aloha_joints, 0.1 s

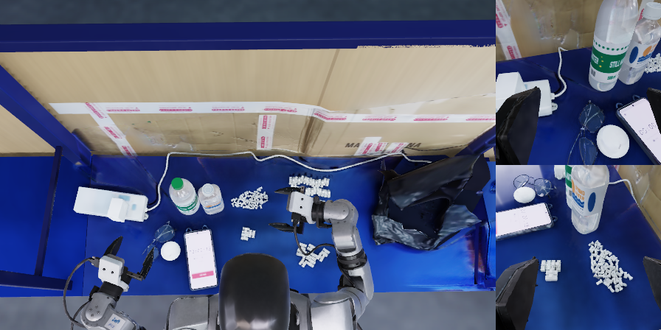R joints -25 -29 -1 -27 5 45 77, 257 -50 139, 19 87 -45, 98 -19 4, 80. L joints 18 20 76 -38 -21 46 -79, 158 295 160, 90 -31 -29, -32 -95 3, 80. Camera 21 23 1112, 34 0 -94, 0 -100 0
[0.318, 0.350, 1.335, -0.671, -0.369, 0.805, -1.380, 1.00, -0.433, -0.498, -0.016, -0.480, 0.081, 0.779, 1.340, 1.00]

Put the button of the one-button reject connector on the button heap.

[0.318, 0.350, 1.335, -0.671, -0.369, 0.805, -1.380, 1.00, -0.608, -0.464, 0.271, -0.410, -0.011, 0.655, 1.356, 1.00]
